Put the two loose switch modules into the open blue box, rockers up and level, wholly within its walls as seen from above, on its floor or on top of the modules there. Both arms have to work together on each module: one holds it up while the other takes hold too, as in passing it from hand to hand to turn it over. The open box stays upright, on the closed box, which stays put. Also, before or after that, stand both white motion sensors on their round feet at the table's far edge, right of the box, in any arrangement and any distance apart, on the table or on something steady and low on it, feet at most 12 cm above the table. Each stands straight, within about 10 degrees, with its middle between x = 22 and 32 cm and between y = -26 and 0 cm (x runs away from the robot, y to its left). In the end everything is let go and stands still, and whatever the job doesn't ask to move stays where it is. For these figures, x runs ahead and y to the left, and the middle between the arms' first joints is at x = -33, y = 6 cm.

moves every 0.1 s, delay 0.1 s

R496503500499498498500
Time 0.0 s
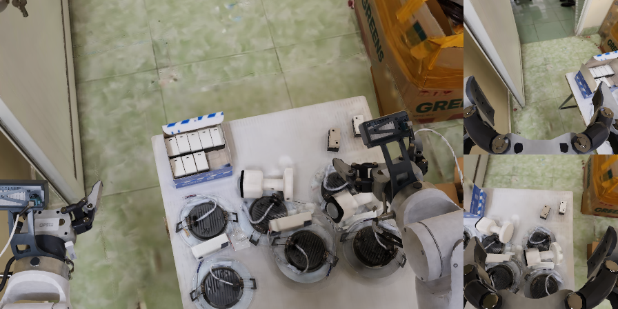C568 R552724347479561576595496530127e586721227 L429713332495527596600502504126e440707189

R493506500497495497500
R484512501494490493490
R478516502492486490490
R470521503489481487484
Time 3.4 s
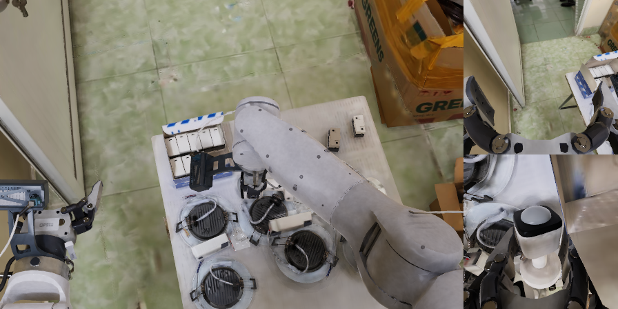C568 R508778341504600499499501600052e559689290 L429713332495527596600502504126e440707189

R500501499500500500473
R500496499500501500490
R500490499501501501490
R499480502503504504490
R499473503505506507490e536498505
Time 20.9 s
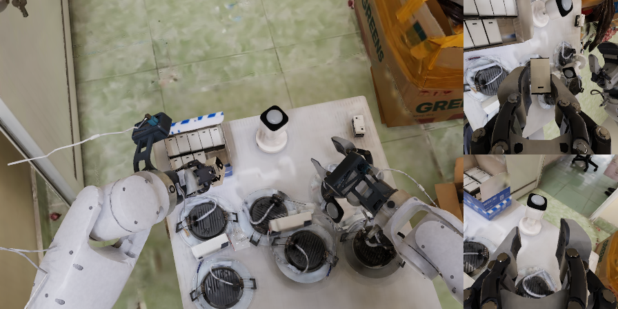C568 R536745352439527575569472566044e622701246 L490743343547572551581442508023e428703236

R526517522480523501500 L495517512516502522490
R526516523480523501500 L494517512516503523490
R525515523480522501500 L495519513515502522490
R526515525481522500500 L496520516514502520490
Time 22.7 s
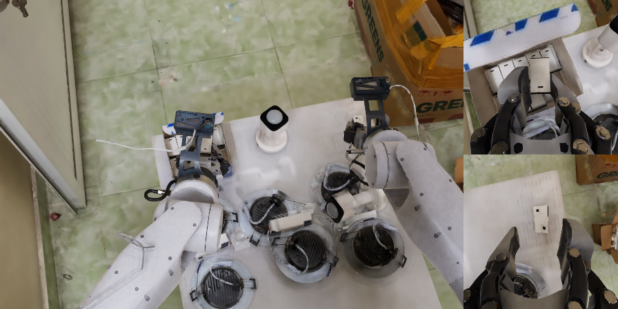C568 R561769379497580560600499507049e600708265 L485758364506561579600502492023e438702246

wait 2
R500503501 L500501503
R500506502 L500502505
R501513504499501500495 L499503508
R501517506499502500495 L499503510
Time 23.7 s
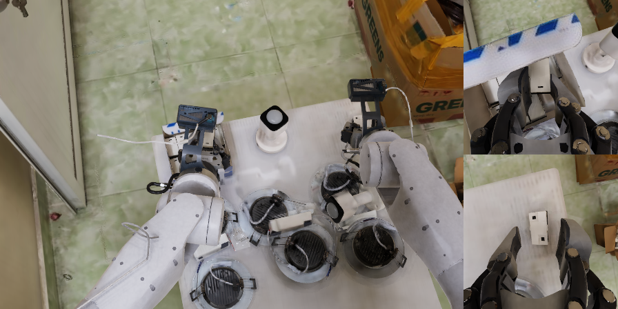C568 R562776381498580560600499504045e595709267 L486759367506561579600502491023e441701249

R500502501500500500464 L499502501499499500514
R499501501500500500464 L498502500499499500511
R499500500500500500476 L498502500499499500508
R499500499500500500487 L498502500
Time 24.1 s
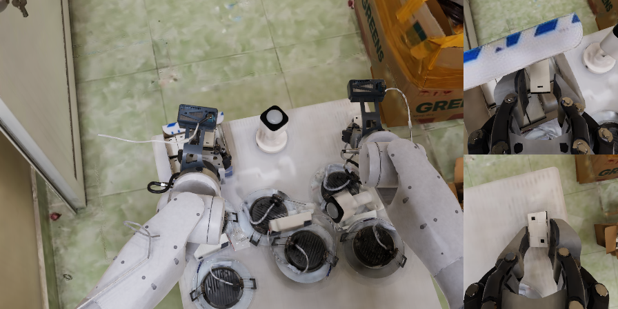C568 R562777382499580560600499504023e594709268 L486760367506561579600502491032e441701249

R499500499500500500487 L498501500
R499500499500499500487
R500496499501499500490 L499499498
R500491499502498500490 L499498495
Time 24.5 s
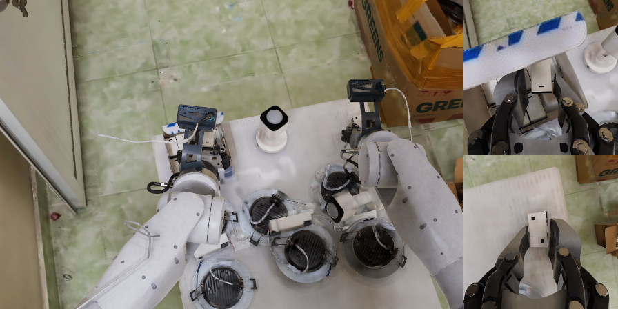C568 R561777382498580560600499504023e595709267 L485760367506562578600502491032e441701249

R498482497504496500490 L498494488
R496475494506494500490 L496493481
R489471489510488500490 L497487474499501499500
R483469485514484500490 L498482470498501497500
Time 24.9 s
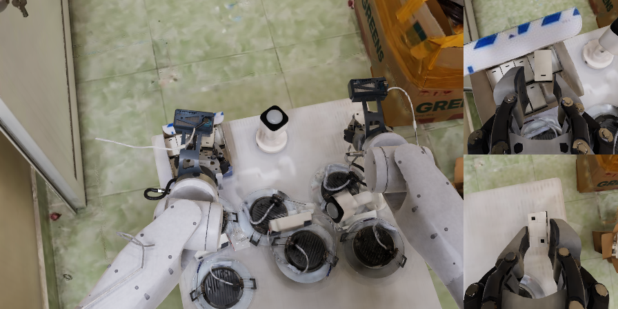C568 R560769380494575566599498512023e600709263 L484757363505562578600501492032e437702246

R476472479517481500490 L500478470496501493500
R471476475519479500490 L501477471493500489500
R469479472520478499490 L501477478489499484505
R468481471520477499490 L502478483486499480505
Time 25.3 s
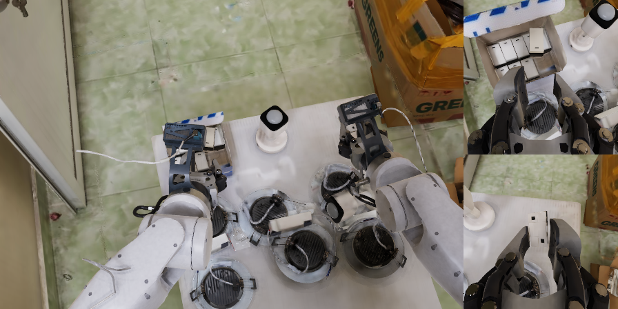C568 R550756371473555579592492537023e611708253 L485749351514567573599488492033e429702239

R467481471519477500490 L501479487484498478505
R469481472519477500490e510496486 L500480488484498477500e500504491
R469480473520477499490e507497491 L500480488484498477500e503505491
R470480474520478500490 L502481488483497476500
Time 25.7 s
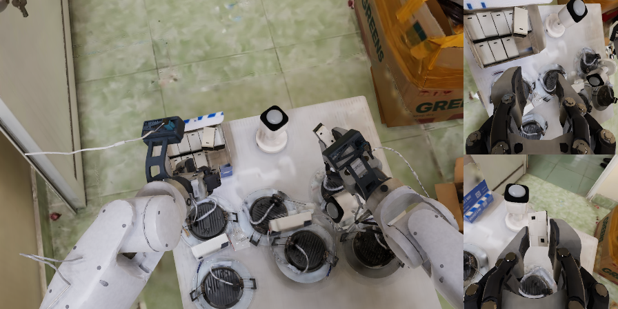C568 R536747358445530578575477562023e617705247 L488743344537574557590456500038e426703236

R471481474520478500490 L503480489483497476500
R470481474520478499490 L502481489483498476500
R470479476520478499490 L500483488483498477500
R470478477520478500490 L500483488483497477500
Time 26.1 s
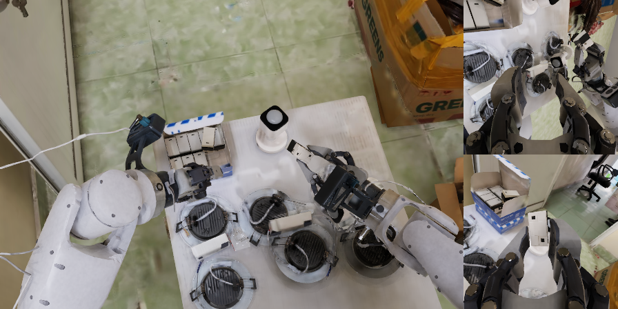C568 R524738345422508562553457573023e618704248 L491736338562568540568429516038e428704235

R471478477521478500490 L502483488482497477505
R470478477521478500490 L502484488482498476505
R469478477520478500490 L502484488483498477505
R469477478520478500490 L501485488482497477500
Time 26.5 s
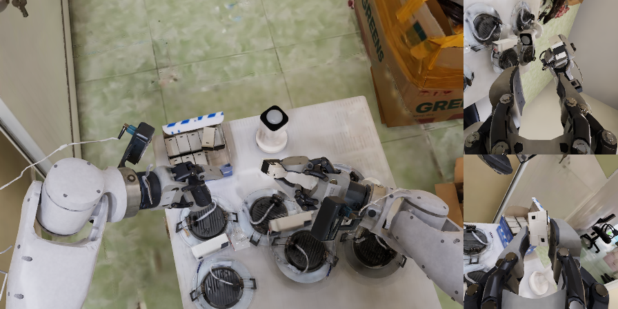C568 R513730332406492533530435570023e614704255 L495729331582550527540416536043e431705234

R473480481518481500490 L502486489485498480500
R477482485516484500490 L501490492487498484500e499501495
R485488490511489500490 L501493494491499489500e494499497
R490491495507493500490 L499500495494500494500
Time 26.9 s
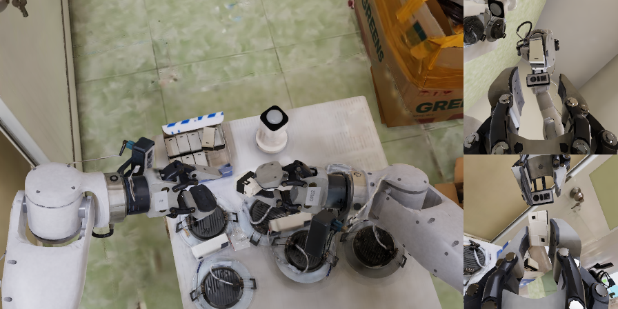C568 R504724323401487505513420558023e609703264 L497722327593530522515416553044e433707232

R496496498503497500490 L500501496497500497500
R498498500 L500502498
hold
hold
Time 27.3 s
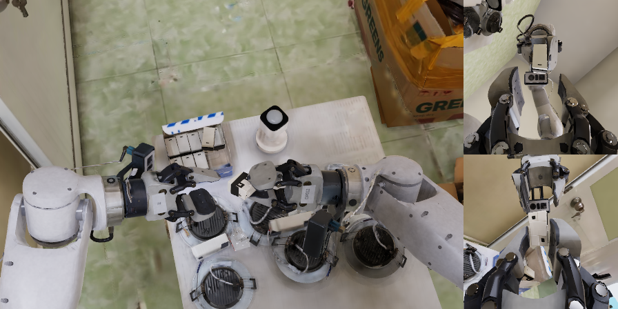C568 R503723322401487500511417555023e607703266 L497722326594527521512418556044e433707232

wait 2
L505503500
L509504501
L517507502
L522509502
L520507502500501500495e503499505
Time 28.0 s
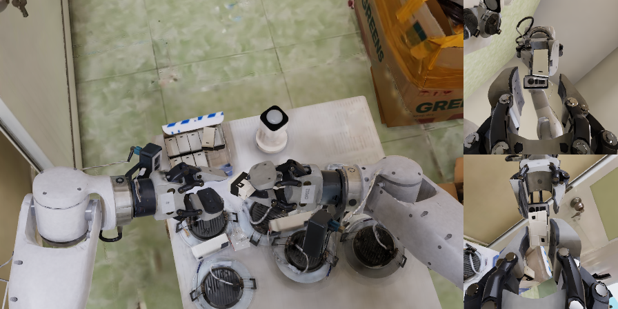C568 R503723322401487500511417555023e607703266 L501724326594527521511418556044e435707232

L514504502500501500495e499498505
L506503501500501501466
L502502500501500501468
L500500500501500501479
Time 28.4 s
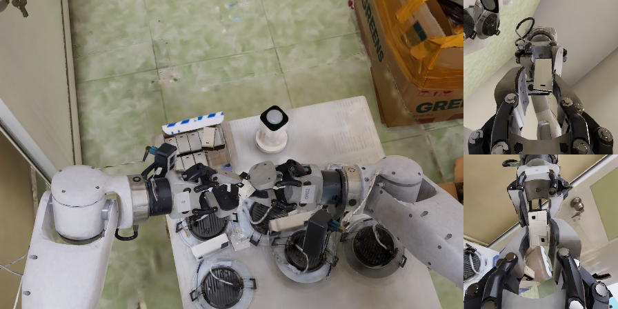C568 R503723322401487500511417555023e607703266 L506726327594527521511418556026e436707234

L500500500500500501487
L500501500500500500487
L500501500500500500487
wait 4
R500500500500500500524
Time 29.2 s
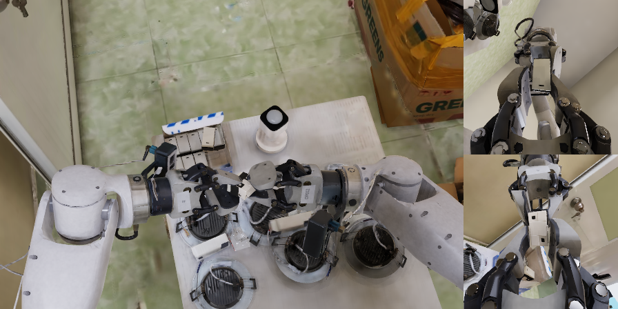C568 R503723322401487500511417555023e607703266 L506725327594527521511418556023e436707234

R500500500500500500524
R500500500500500500518
hold
hold
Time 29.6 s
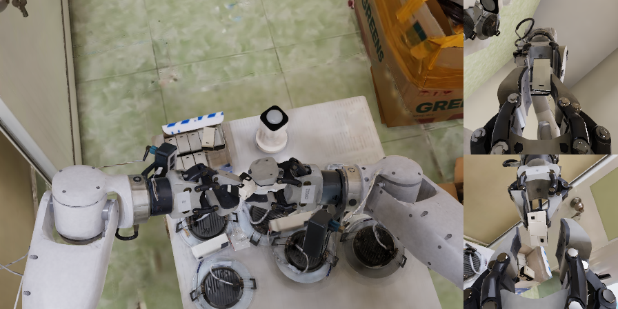C568 R503723322401487500511417555044e607703266 L506726327594527521511418556023e436707234

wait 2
R504501500 L497500499501500501490
R509502500500500499500 L494500499
R517506502499502494500 L490503501504499507490
R522510502497503489500 L488506502506499513490
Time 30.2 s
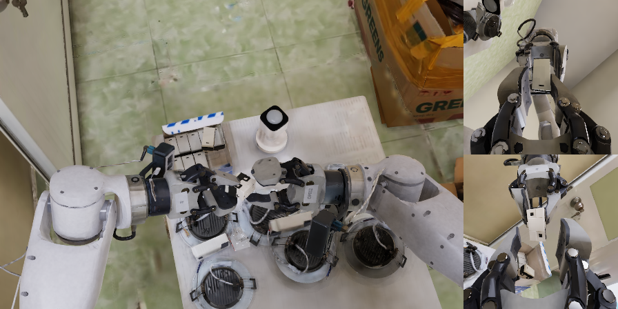C568 R505723322401489501510417555044e609702266 L504726327593529522513418555023e434707233

R526515502495504483505 L488510504510498520490
R527518501494504478505 L489515506512498525490
R528519501493505474506 L491516506514498528490
R526519502493506472500 L492517507514498529490
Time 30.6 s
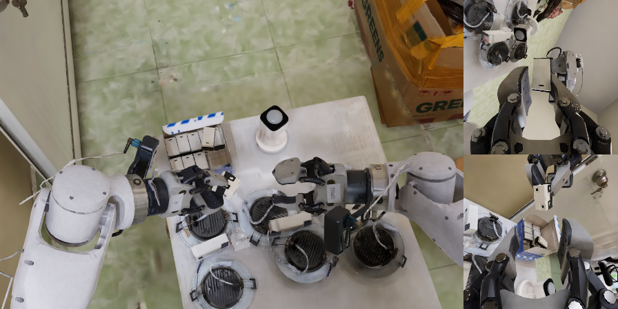C568 R516731324402516507491421561049e619695263 L497732331579554531537419545023e430705232

R525518502494506471506 L494517507514499529490
R525517502494506472500 L493517507514499529490
R525517503493506472506 L494517506515498529490
R525517503493505471500 L494518506514498529490
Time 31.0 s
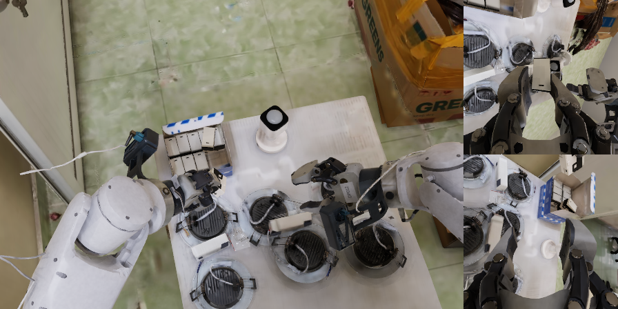C568 R527741325418557512467437571055e626687263 L490740335548575546568435534023e426703234

R524516504493505472506 L495518505513499529490
R523516505494506472500 L494518507514499529490e512502507
R524519504494505471506 L495519507514499529490e526511498
R529520503493505470500 L497522506512498527490
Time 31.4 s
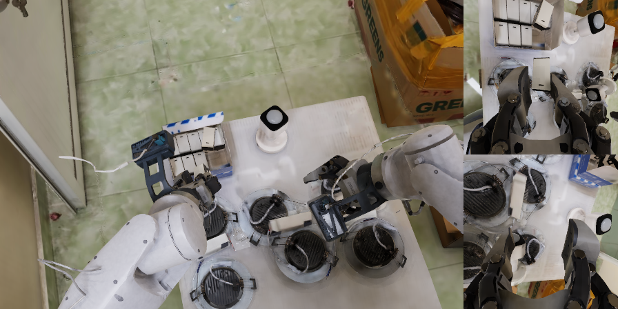C568 R537748327449585511453462580062e625682270 L483744340511576563590465527023e429703236

R530522505493505471505 L497526509509498523490
R528524506494504472500 L495527515508498521490e533508499
R523523505495504477500 L493524521506498516490e533506500
R520522504496503482500 L496523521504498510490
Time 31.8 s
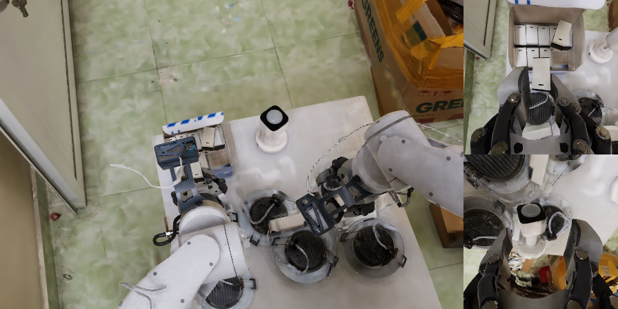C568 R548757328487599505449489585067e618671283 L480751346484566574596494526023e441707236

R514517503498502488500 L493516518502498506490
R509513502499502493500e488490513 L496510512501499504490
R504507501499501497500e493489509 L498502508e514502497
R504502502 L500501503e511503494
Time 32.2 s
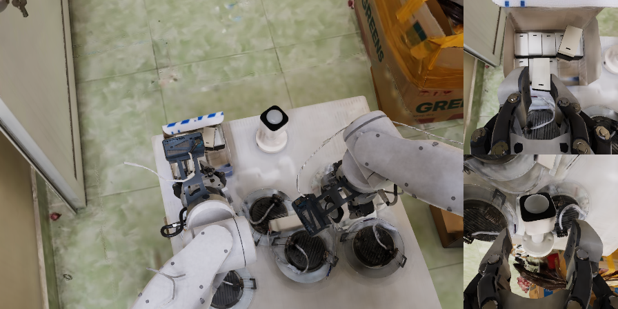C568 R553764328501600502451499587067e612669289 L477756353477561576596502527023e448708238

L500502499
L499502499
hold
hold
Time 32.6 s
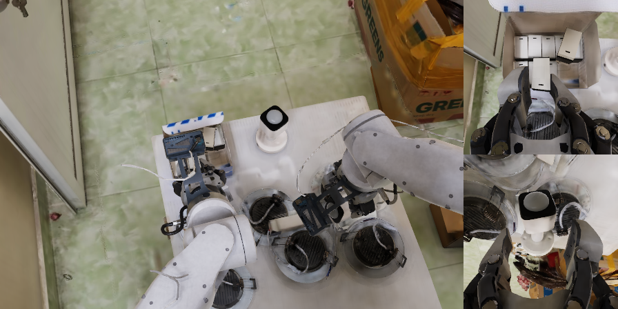C568 R553764329503600502451500587067e611668290 L477756353477561576596502528023e451708237

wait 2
R501504500 L500501503
R502508499 L499501506
R503517498500500500492 L497502509
R503523497500500500492e494500504 L495501513500499500490e515500501
R502523497500500500494e492498506 L496503510e518501498
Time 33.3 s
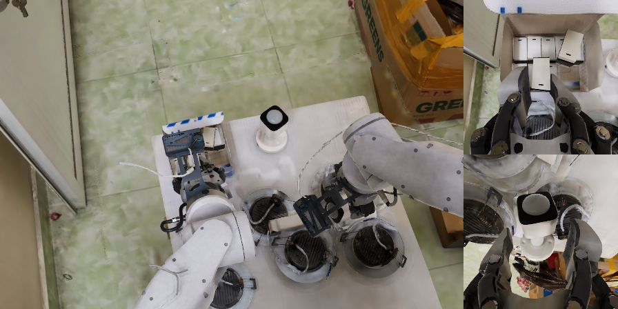C568 R554768329502600502451499587063e610669290 L477757355477561576596502528023e452708238

R503519500 L497507504
R502513501 L498508500
R501509499 L499505500
R501505499500500499465e496495504 L500502500499500500514
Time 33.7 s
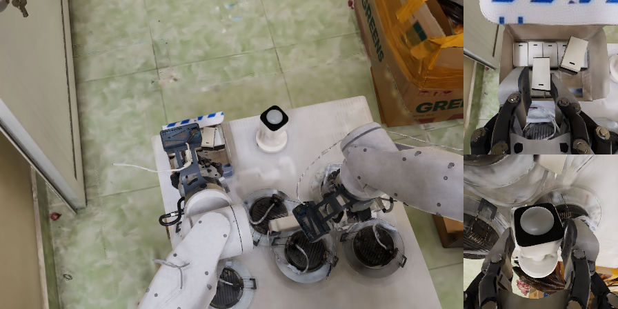C568 R554774328502600502451499587060e608669291 L476759357477562575596501529023e456708238

R500502500500500499465e496494504 L500501500499500500511e505501497
R501500501500500499475 L500500501500500500508e505501497
R501500501500500500475
R501500500500500500475
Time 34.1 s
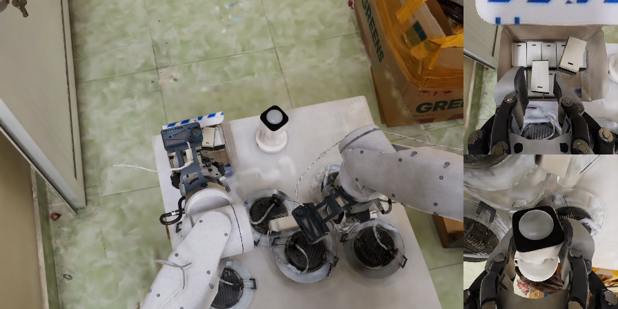C568 R554775328503600502451500587051e607668292 L476759357477562575596501528032e458708237

hold
R500495501501501501490 L500498497
R500491501 L500497495
R500482502501503503490 L503493487
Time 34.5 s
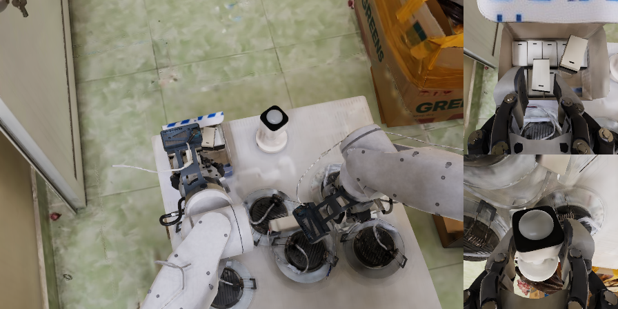C568 R554775328502600502451499587051e608668292 L476759357477562575596501529032e458708236

R499475503502505506490e513481496 L505489481
R500471508504510510490e520480491 L506481475500502500500e500508472
R500471511505512513490 L505475470e500509466
R500477516505516517490 L500474471500502498500
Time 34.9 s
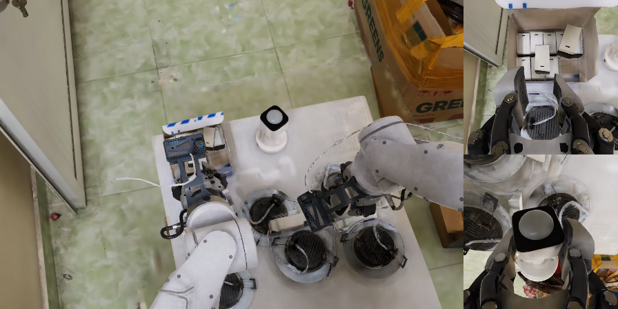C568 R554765330492600506461492592051e614662289 L478754349477562575596503527032e456710230

R498482519506519520490 L497472476501504499500
R500485521507521521490 L494478484501504500500e494503478
R500488519506522521490 L495484491501504499500e501502482
R500489521506522521490 L495494495
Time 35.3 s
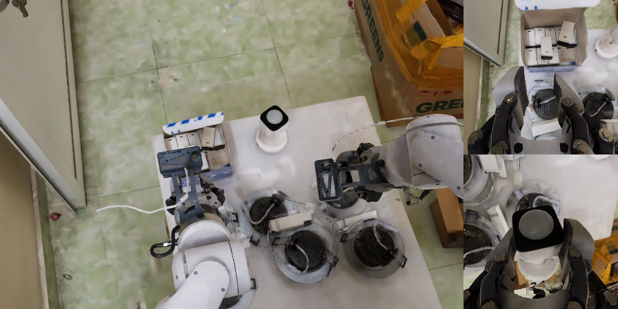C568 R551758339468593520493477597051e624662281 L477744341482562576598502522032e453712221

R500491522507521521490 L496497499
R500495524507521522490
R501498525506521522490
R503503529506521521490 Le509500495
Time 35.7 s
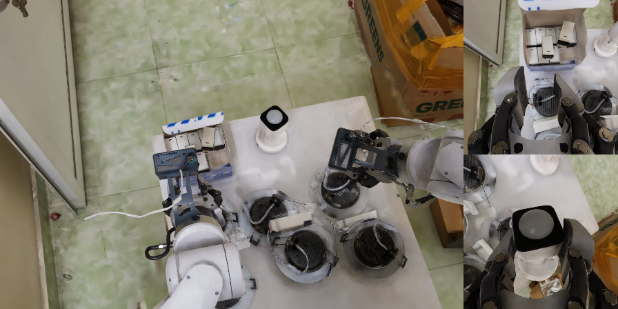C568 R548753351449576541531472591051e628665275 L477743340483562576598501521032e454712218

R503506532507521520490 Le510500495
R501509532506521520490
R500509531506521521490
R501512530506520520490e481534503
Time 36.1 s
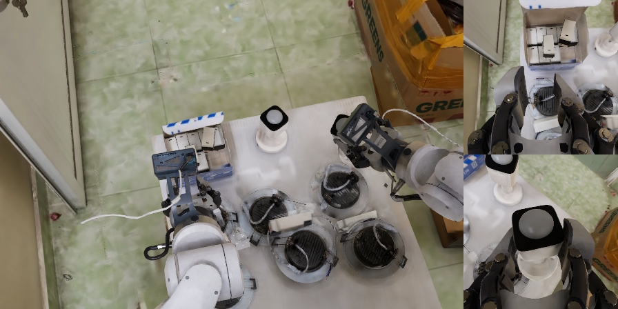C568 R547752366445554563564480574051e625673275 L476743340483562576598501522032e455713217

R501516528505519518490e476537503
R501520522504516515490
R501522518504513512490
R501520511502508508490 Le507500497
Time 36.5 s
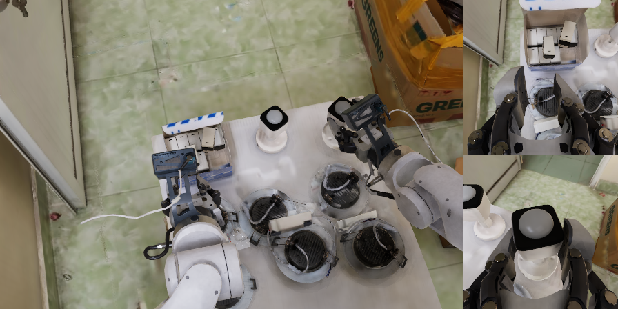C568 R547756378451536579584494555051e616685277 L476743340483562576598501522032e456713217

R501518506501505504490 Le507500497
R502510503501503502490
R501506501
R501502500
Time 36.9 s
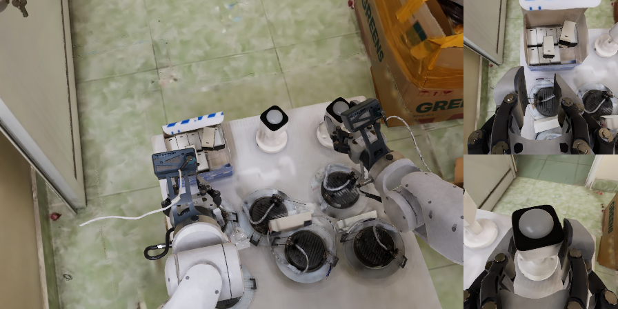C568 R547762381454533583587498549051e610691278 L476743340483562576598501522032e457713216

hold
hold
hold
R500500500500500500526
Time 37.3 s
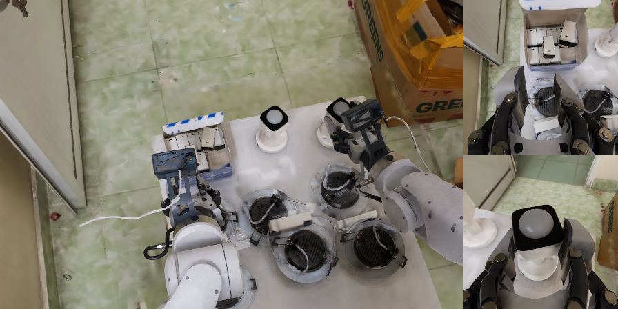C568 R547762381454533583587498549051e610691278 L476743340483562576598501522032e457713216

R500500500500500500526
R500500500500500500521
R500500500500500500505
hold
